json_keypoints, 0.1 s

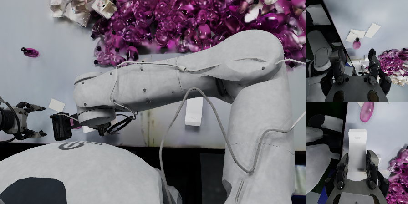R 184 123 91, -15 33 -93, 96 26 -7, 51. L 180 324 90, 1 -28 -96, 100 0 0, 68. Camera 154 -194 854, 11 21 -97, 2 -98 -21
{"right": {"points": [202.0, 83.6, 203.1, 149.7, 113.9, 93.6, 218.0, 132.1, 88.9]}, "left": {"points": [179.1, 357.9, 205.0, 223.7, 324.3, 90.0, 135.7, 324.0, 89.6]}}

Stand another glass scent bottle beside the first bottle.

{"right": {"points": [206.8, 71.7, 205.2, 153.9, 102.0, 96.5, 218.5, 121.8, 91.7]}, "left": {"points": [177.7, 348.3, 201.7, 221.7, 313.7, 86.7, 133.2, 313.6, 86.9]}}
